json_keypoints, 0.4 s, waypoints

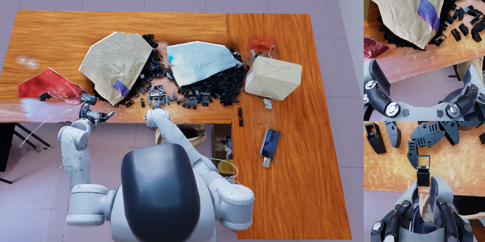R 473 65 56, 44 7 -90, 1 -100 -7, 18. L 450 336 185, 76 -24 -60, -27 -96 4, 126. Camera 25 -49 1323, 30 -1 -95, 1 -100 1
{"right": {"points": [420.2, 56.5, 163.3, 472.3, 83.5, 56.9, 472.7, 45.6, 54.3]}, "left": {"points": [358.3, 364.3, 257.1, 430.1, 265.7, 187.4, 469.4, 406.4, 182.1]}}

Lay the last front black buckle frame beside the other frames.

{"right": {"points": [408.3, -90.9, 159.1, 470.3, -72.8, 57.5, 470.5, -92.8, 56.0]}}
